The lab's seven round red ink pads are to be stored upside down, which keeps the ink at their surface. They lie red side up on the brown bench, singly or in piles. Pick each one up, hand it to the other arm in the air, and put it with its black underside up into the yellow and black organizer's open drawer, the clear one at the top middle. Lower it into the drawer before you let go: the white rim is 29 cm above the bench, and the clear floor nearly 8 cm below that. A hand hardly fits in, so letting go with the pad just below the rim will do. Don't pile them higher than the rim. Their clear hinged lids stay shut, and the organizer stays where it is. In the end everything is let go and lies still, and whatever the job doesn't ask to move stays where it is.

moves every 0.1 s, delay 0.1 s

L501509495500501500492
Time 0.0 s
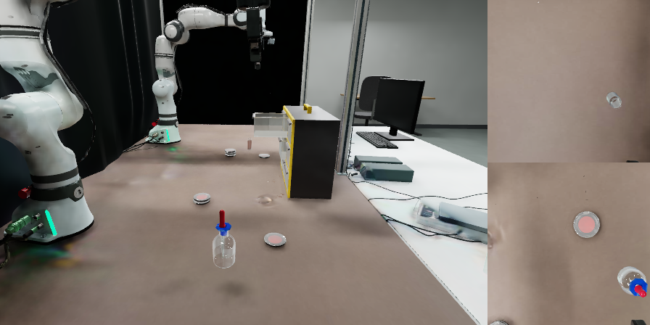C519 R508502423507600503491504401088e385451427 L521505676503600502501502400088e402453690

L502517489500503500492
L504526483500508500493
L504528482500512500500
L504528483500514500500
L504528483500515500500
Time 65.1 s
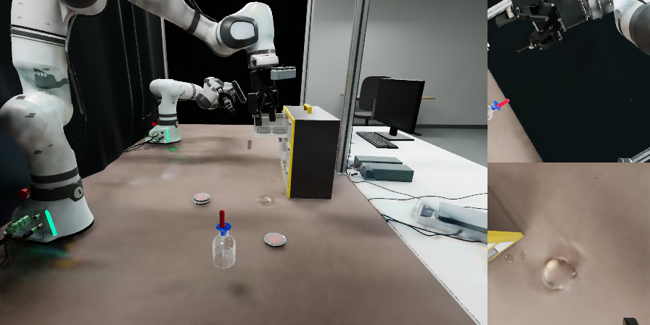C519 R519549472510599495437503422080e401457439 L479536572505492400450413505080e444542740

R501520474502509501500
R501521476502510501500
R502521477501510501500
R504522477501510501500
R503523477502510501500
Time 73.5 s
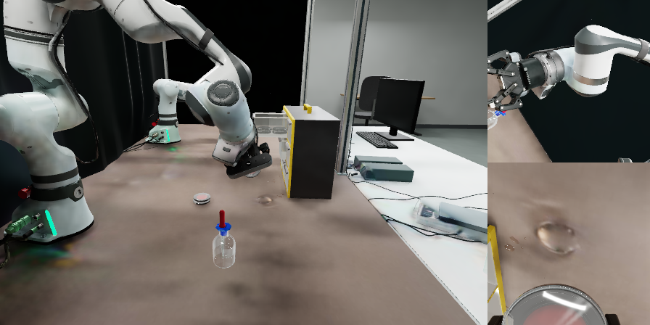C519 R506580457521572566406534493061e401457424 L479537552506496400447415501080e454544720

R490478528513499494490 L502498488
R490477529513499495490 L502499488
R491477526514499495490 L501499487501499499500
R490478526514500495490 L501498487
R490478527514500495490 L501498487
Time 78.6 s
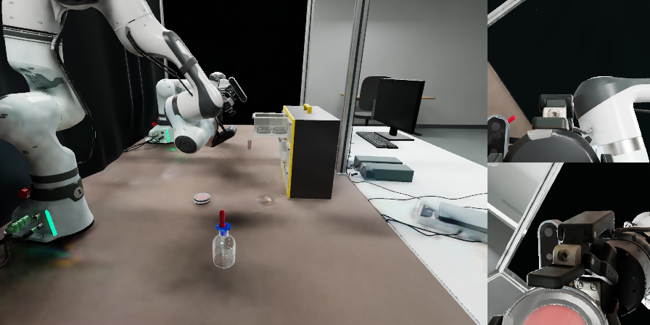C519 R481535529527477594422551535061e398456434 L481534525509499400443418496062e459534692

R500500500500500500519
R500501500500500500512
R498504490499500500500 L502498507
R495508481 L505496512
R492513475492500503500 L508496516505500499490
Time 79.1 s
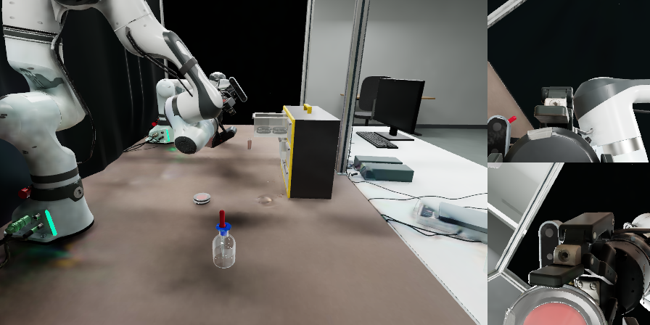C519 R481536527528478594422552535080e397455434 L481534526509499400443418496062e459531694

R490515476485500504500 L509496515511501497490
R491513481481499505500 L511494510514500497490
R492513482482499505500 L513494506514500497490
R493520482482500505500 L514501500514500497490
R493520481482500505500 L516500498515500497490
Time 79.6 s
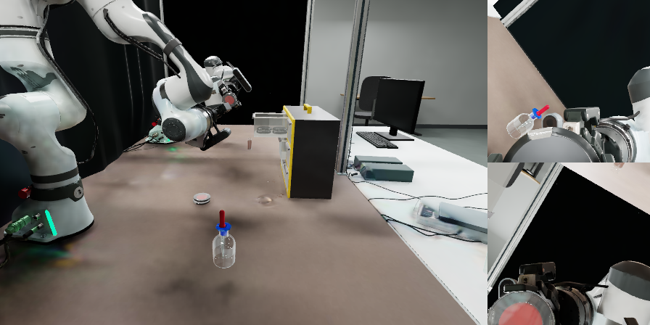C519 R477545516528506596418553521080e382451435 L487532532509517402439423481062e455507698

R492518483482500506500 L516497495515500496490
R492518484482500506500 L515497493514500497490
R492520485481500505500 L516501494514500497490
R493520484481500505500 L517502495514499496490
R493520485482500505500 L517500497514499496490
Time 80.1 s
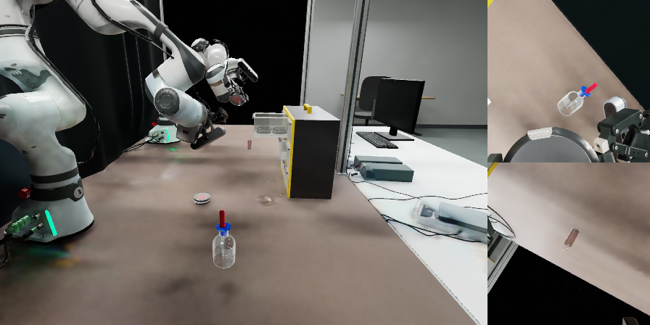C519 R474556507526540588413549503080e370450437 L495531531511541409433436463062e443483688

R493520485482500506500 L516500496514499497490e478479474
R493520484482500506500 L518502498514500497490e482486476
R494519484482500505500 L520503500515500496490
R493519484482500505500 L518501499514499496490
R493521483481500505500 L516499498514499496490
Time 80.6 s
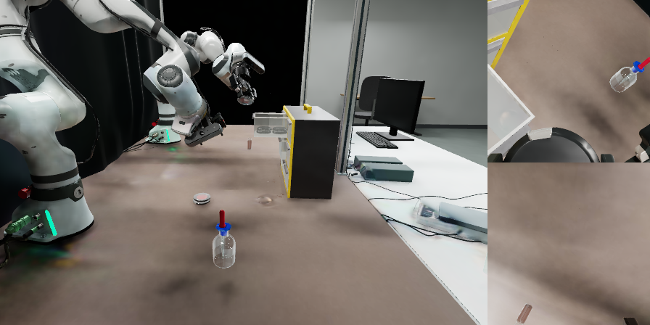C519 R470567499520569570409539488080e365450440 L503532530514562423429452449062e433473676

R494520483481500505500 L517502499514499496490
R494520483481500506500 L519503502515499496490
R494520483482500506500 L518501501514499496490
R495520483482501505500 L516500500514499496490
R495520483481501505500 L518501501514499496490
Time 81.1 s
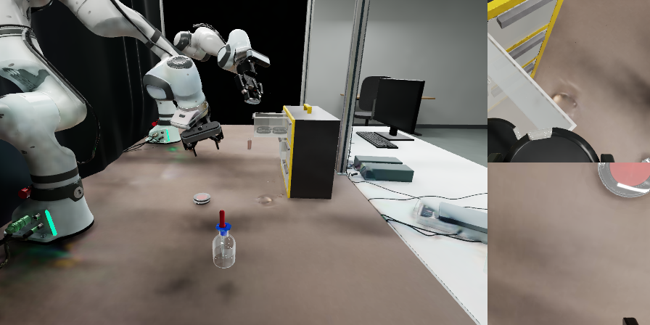C519 R466578491512589543406524477080e366450442 L510534531520578441426472439062e428473665

R495521482481500505500 L519502501514499496490
R496520482481500505500 L518500501513499496490
R497517484484501504500 L516500501512499496490
R498511490489501503500 L511500500508499498490
R498508492492501502500 L509499500506499498490
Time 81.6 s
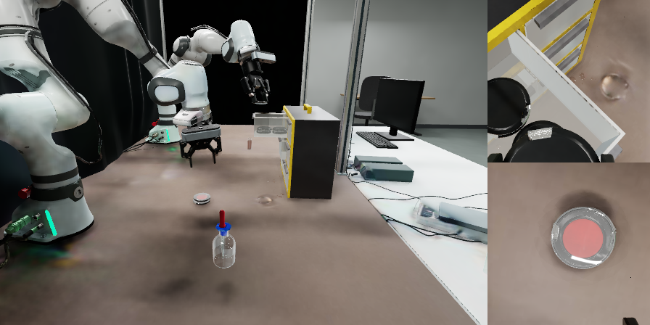C519 R463588483504599514404508473080e372451443 L518535532525588460425491434062e429481654

R499508491492500502500 L509499502505500498490
R498509492492500502500 L508498501505500498490
R499506495495501501500 L505498499503500499490
R500505495497500500500 L506499500502499499490
R499505495497500500500 L506499501
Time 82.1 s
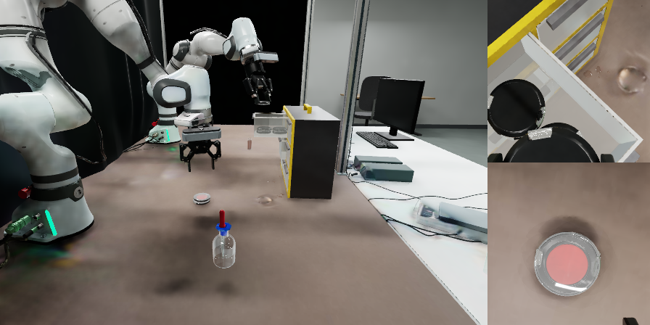C519 R462591479501600503404501472080e377451442 L521536532527590467425498434062e430486649

R498506495 L506499501502500499490
R499505495 L505499500
R499505495 L505498500
R500503497 L504498500
R501501499 L503498501
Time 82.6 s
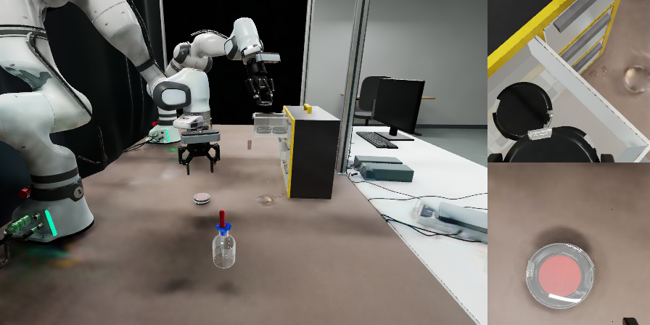C519 R461594477500600501404501472080e378451442 L523536532527591468425499434062e431489647

L501498500
L501498500
L501498500
L501498500
hold
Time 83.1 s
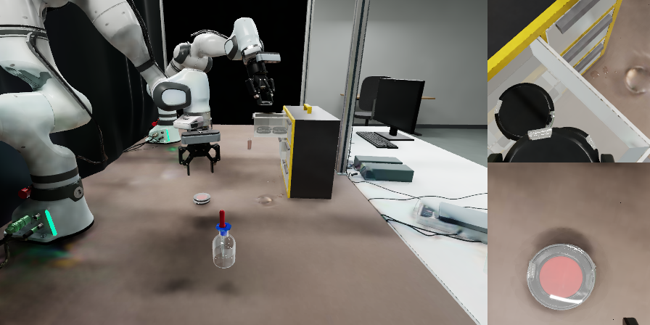C519 R462594477501600501404501472080e379451442 L523536532527591468425499434062e431489647

hold
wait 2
R501510497 L503508497
R501520496 L507517493
R502530496 L509525490
R503530496 L509524490
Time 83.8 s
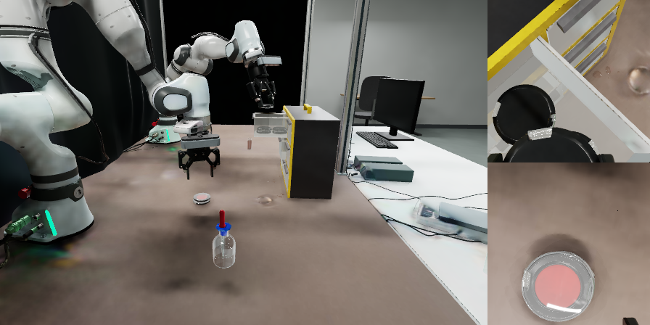C519 R461599476500600500404500472080e385452438 L525541531527591469425500434062e432492645

R503518497 L505512495
R503515499 L503507497
R502513501 L502507498
R500518502 L502511498
R502512499 L502507498
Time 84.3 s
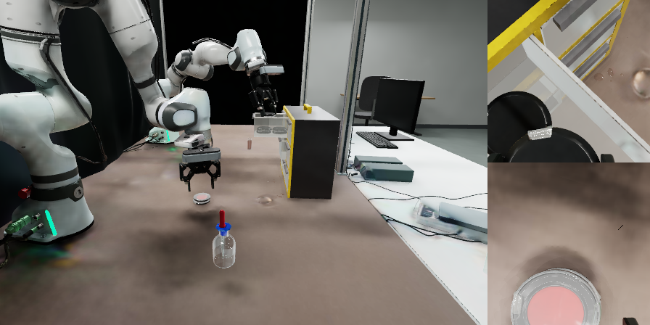C519 R462610475500600500404500472080e399456430 L526548528527591469425500434062e433499642

R503507500 L502502499
R501506502 L501501500
R500509502 L500504500
R501509500 L500504500
R502506500
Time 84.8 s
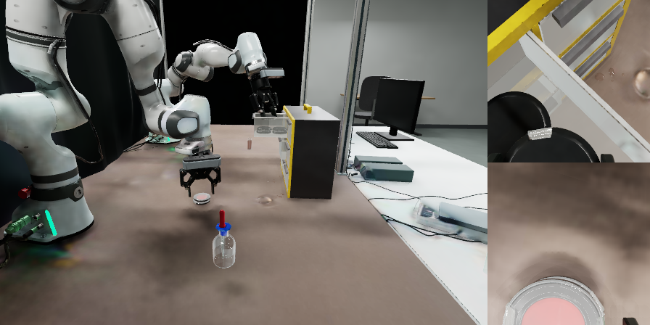C519 R462614475500600501404500472080e405459428 L527551528527591469425500434062e434500642

R501505501499500500492 L501500500500500499514
R501506501499500500492 L501500500500500500508
R501505500500500500494 L500501500500499500508
R501503500500500500460
R501500500500500500460
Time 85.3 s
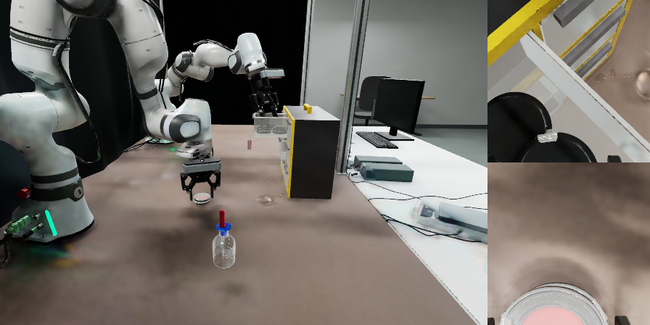C519 R462617475500600500404500472070e408460428 L527551528528591469425500433069e434500642

R500500501500500500460
R500500501500500500460
R500500501500500500460
R500500500500500500460
hold
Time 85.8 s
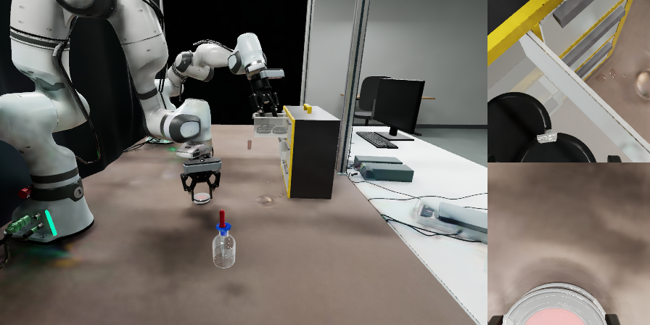C519 R462617475500600500404500472061e407460428 L527551528528591469425500433069e433500642

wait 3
R500489500 L499492501
R500477500 L497485503
R499466499 L495478504
R497464499 L494478505
R498465500 L491483504494501502500
R499465500 L488488503489501504500
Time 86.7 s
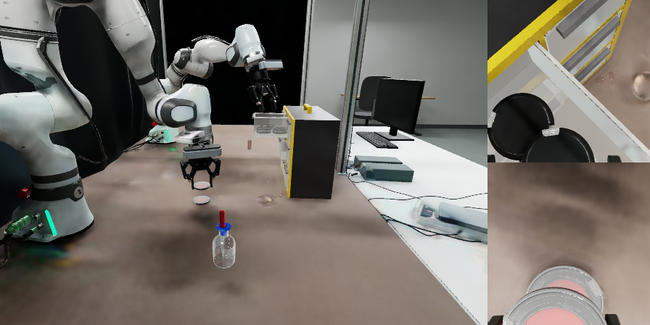C519 R463604475501600500404501472061e393454433 L525542529528590468426499433069e432494644

R499466503506500499490 L486493506487501504511
R500467506511500498490 L484495504487501504511
R501471507516500496490 L481497500487501504509
R502474509518500496490 L482498502487501504500
R502478510519499495490 L484497502487501503500
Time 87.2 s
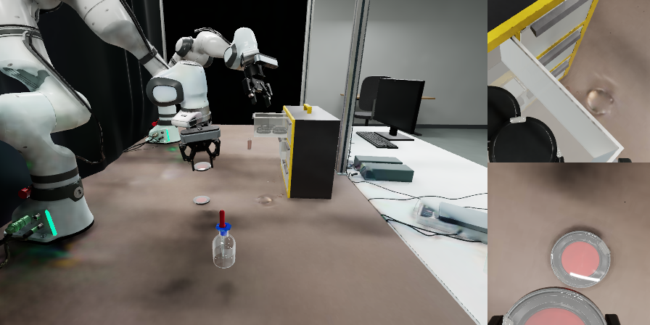C519 R464587478505598517404510474061e370451444 L518538530522582448426479436080e432480659

R503477510519499495490 L482497501486501503500
R504477513519500495490 L481498501486500504500
R504477515519500495490 L482499502487501504500
R505479516519500495490 L483499502487501503500
R505479515519500495490 L483497500486501503500
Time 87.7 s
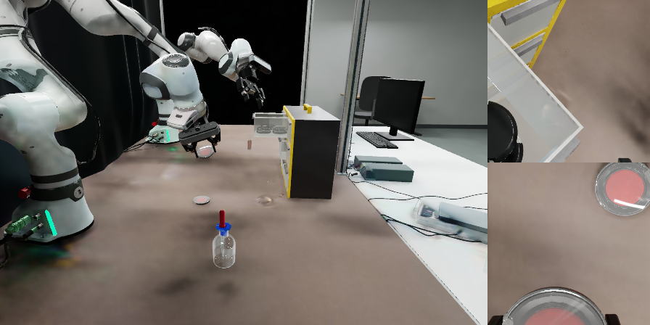C519 R467574485514586549406527480061e362450441 L510537531517569430429460443080e433475671

R506479516518499495490 L483498500486501503500
R506480517518499494490 L484499501486501504500
R507480518519500494490 L484498501486501504500
R507482518519501495490 L483497500486501503500
R507483517518500495490 L483496500486500503500
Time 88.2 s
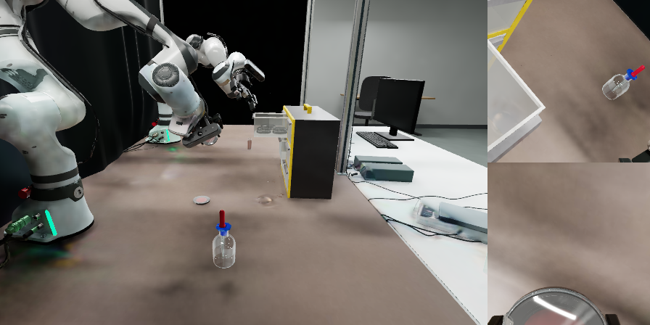C519 R471563494522562575410542492061e363450438 L502538532513552416432443454080e440479682

R508482518518500495490 L484496500485500503500
R508482519519500495490 L484496501485501503500
R508482518519500495490 L485496502485501503500
R508483518518500495490 L486495502486500503500
R508482518518500495490 L485495501486500503500
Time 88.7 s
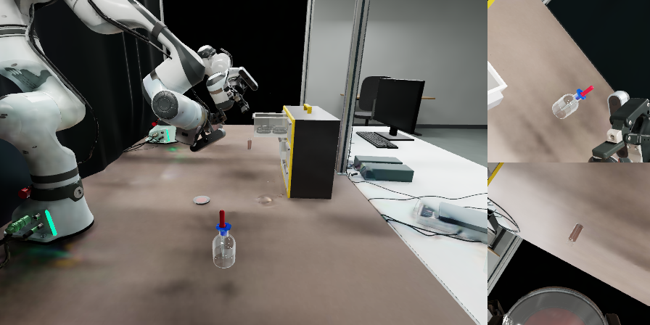C519 R475553503527531591414550508061e372450435 L493538533510531405437429470080e452497694

R508482519518500495490 L485495501486500503500
R508482517518500495490 L487495503486500503500
R508482517518500495490 L488496504486500502500
R507483516517500495490 L490495503488500502500
R504491511511500497490 L495496502492500501500
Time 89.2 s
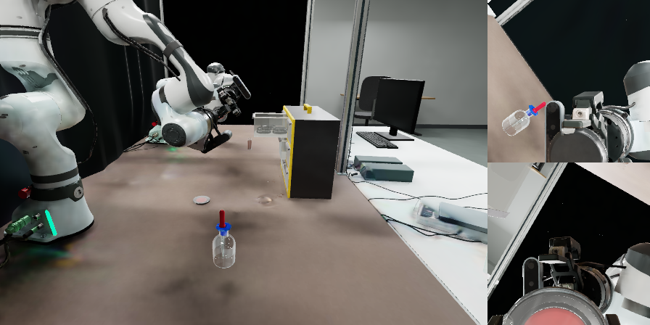C519 R479542513528496596419553526061e386452433 L484537533508509401442420488080e458521700

R503493509508500498490 L498495501495500500500
R503490508507500498490 L499493502496499501500
R503491509507499498490 L498496502496499501500
R502496506505499499490 L499497502497499500500
R502495505504500499490 L501496502
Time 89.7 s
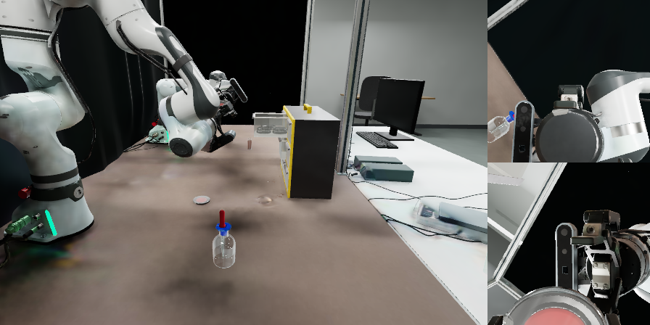C519 R481538517528482594421553533061e394454432 L481537533508502400443418494080e459532701

R501495505 L501496502498500500500
R501495506502500500490 L499497502
R501497504 L501497501
R501497503 L501497502
R501497504 L501497502
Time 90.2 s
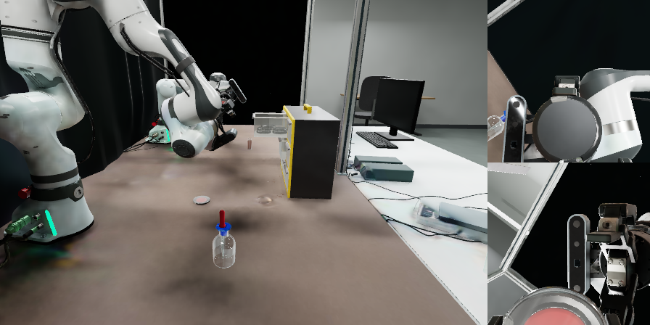C519 R482536519528478594422552535061e396455432 L480537533508500400444418496080e459534701

R500497504 L501497502
R500499502 L503497501
L504497501
L504497501
L502498501
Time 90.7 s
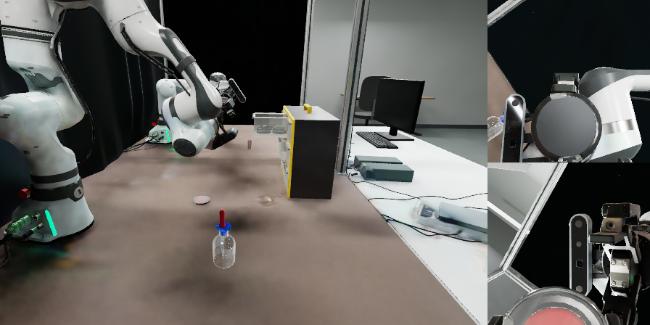C519 R482535520527477593422552535061e396455433 L480537534508500400443418496080e459534701

hold
hold
hold
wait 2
R498500509 L500497492
R498501518 L500494484
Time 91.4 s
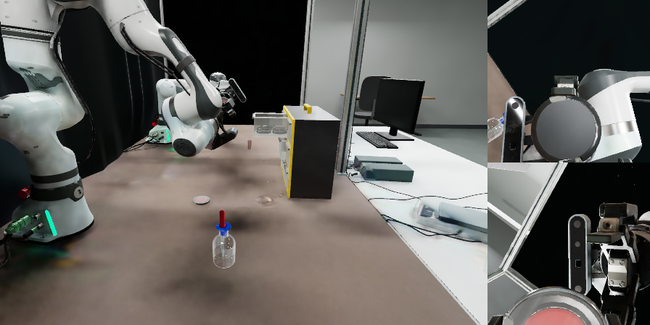C519 R482535520527478594422552535061e396455433 L480536534508499400443418496080e459534701

R498501522 L501494478
R500501520 L502497479
R501501512 L503499487499499501492
R501501509 L503500493499499501492
R501501504 L501500497500500500460
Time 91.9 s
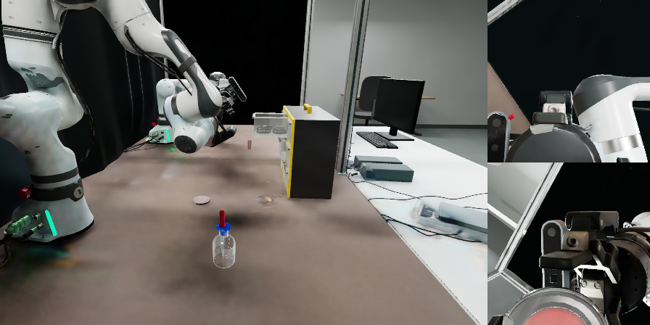C519 R481535529527478594422552535061e397455435 L480534526508499400444417496075e459533693

R501501502 L500500498500500500460
L500500499500500500460
L501501499500500500460
R501501501500500499519 L500501499500500500460
R500500500500500499519 L500500499500500500460
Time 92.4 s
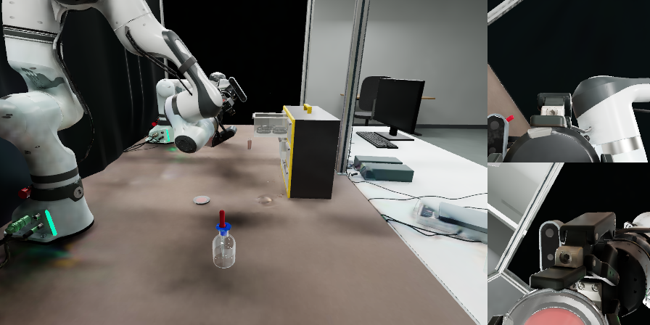C519 R481535529528478594422552535061e397455435 L480534525508499400443418497062e459534693

R499500500500500500519 Le500495498
R500500499500500501512
R498504490 L504500507
R495507481499500500500 L505496513
R491513475492499502500 L506494517506500499490
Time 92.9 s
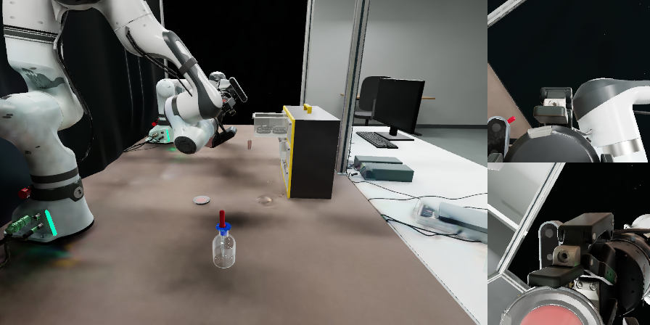C519 R481537527528478594422552535081e396455435 L481534526509498400443418496062e459531693

R491516475485499504500 L508496516511500497490
R491516480481500505500 L511494511515500496490
R491516482482500505500 L512495506514500497490
R492521482482500506500 L515501502514500497490
R494521482482499505500 L516500499514500497490
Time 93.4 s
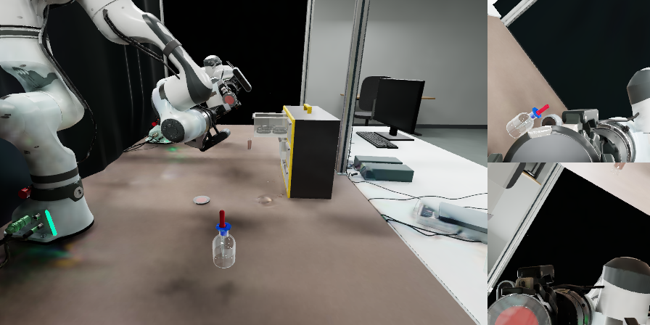C519 R477546516528507596418553521081e382451434 L487531532509517402438424481062e455506697

R494520483482499505500 L516499496515500497490
R492521484482500506500 L516498495515499496490
R492523485481500506500 L517500496515499496490
R492522485481500505500 L519503497515499497490
R494522485482500505500 L520503499515499497490
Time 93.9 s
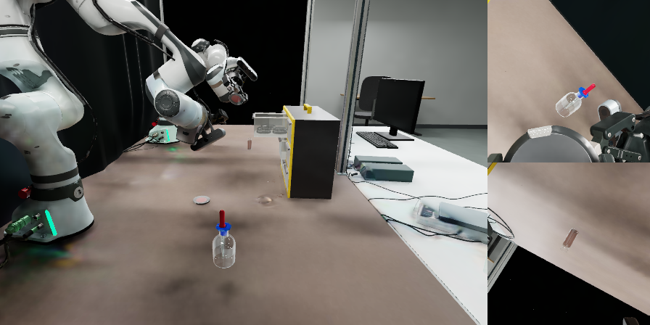C519 R473557507526540588413549503081e372450436 L494530530510541409433435463062e444483688

R494523484482500505500 L520502499514499496490
R493523484481500506500 L519503500514499496490
R494521485481500506500 L519503501515498496490
R494521485481500505500 L521503502515498496490
R494522483482500505500 L521501502515498495490
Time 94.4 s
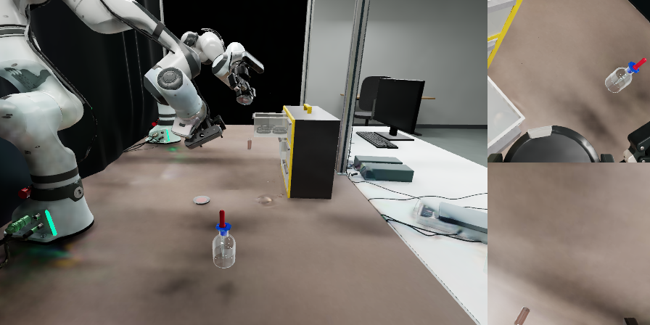C519 R470569499520569569409539488081e368450438 L502531529513561422429451449061e434474676

R493523483482500506500 L522503503515498496490
R494524483481500506500 L522503505515498496490
R495523483481500505500 L521501505515498495490
R495523483481500505500 L522502505515498495490
R495523482481500505500 L523503504515498495490
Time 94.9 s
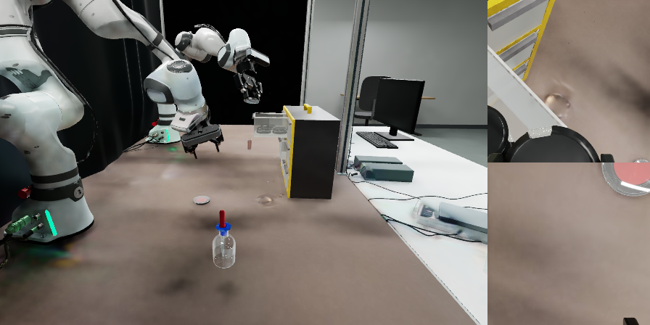C519 R466581491512589543406524477081e370450439 L509533529518578440425471440061e430474665

R495522482481501505500 L524502505515497495490
R496521483481501505500 L524501506515497495490
R496519484483500504500 L521499506513497495490
R499513489489500503500 L518499505508497496490
R499510491492501503500 L516499506506497497490
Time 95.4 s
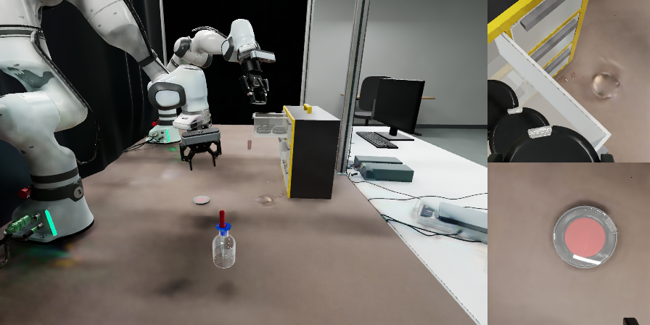C519 R463591483504599514404508472081e377451440 L516535530523588459424490436061e431482654

R498509492492500502500 L515499507506497497490
R498510493493500502500 L514498506506497497490
R499507495495500501500 L511498504504498497490
R500505495497500501500 L512498506503497497490
R499505496497500501500 L513497507503497497490
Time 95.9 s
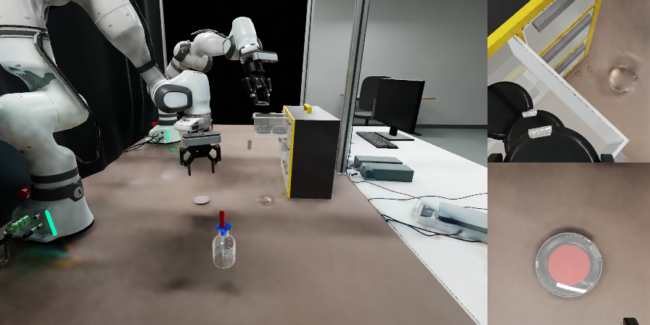C519 R462595480501600503404502472081e382451439 L519536530525590465424496436061e431488649

R498507495 L512498506503497498490
R500506495 L512498505502497498490
R500505496 L513498506501497498490
R500503497 L510497507501497498490
R500502499 L508496506501498498490
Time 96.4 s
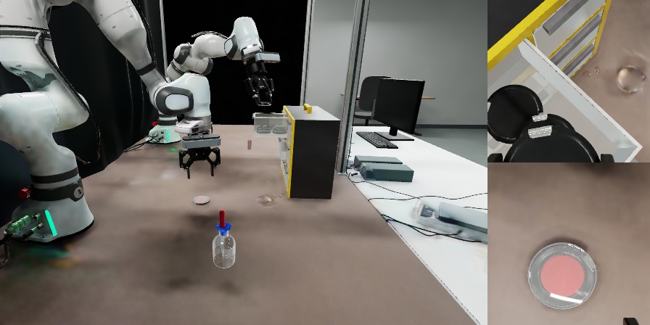C519 R461598478500600501404500472081e385452438 L521536530525591467424498435061e432491647

L507497506501498498490
L507497506501497498490
L507497506501497498490
L505497504
L502498502
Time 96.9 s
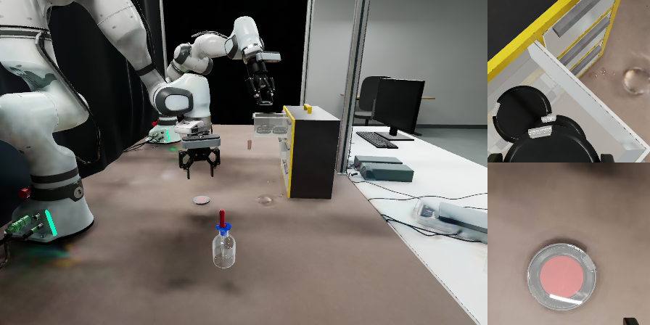C519 R461598478500600501404500472081e385452438 L523535531527591468425499434061e432491647

L502500501
hold
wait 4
R500509497 L503509497
R501519495 L505519495
R501529494 L507527492
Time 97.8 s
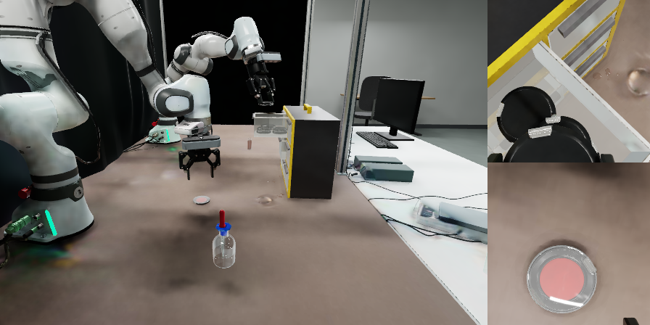C519 R461600477500600500404500472081e387452437 L524537531528591469425500434061e432492646

R502529494 L508525492
R502517496 L505513495
R501513499 L503508497
R501513500 L502507498
R499517500 L502510498
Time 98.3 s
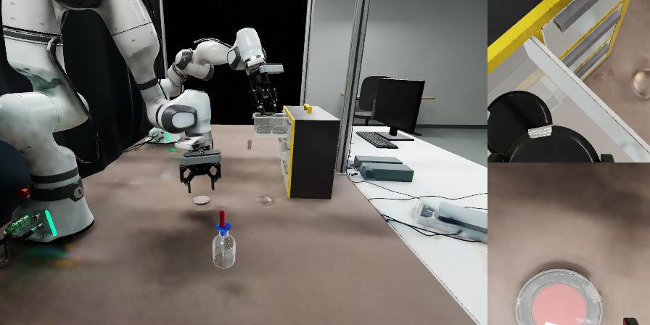C519 R462611476500600501404500472081e400456432 L526547529528591469425500433061e434498643

R501512498 L502507497
R502507498 L501503499
R501506500 L501501500
R500508500 L501503500
R501508499 L501504499
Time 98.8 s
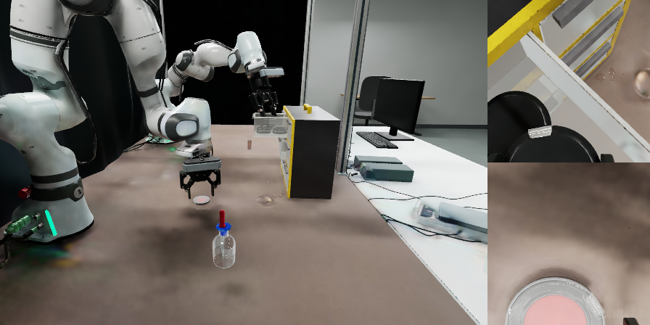C519 R462617475500600501404500472081e406459431 L527550528528591469425500434061e434499643

R501505499 L501503499
R500505500499500500491 L500501499500500500514
R500506500499500500491 L500500500500500500508
R501505500499500500460 L500500500500500500508
R501502500500501499460
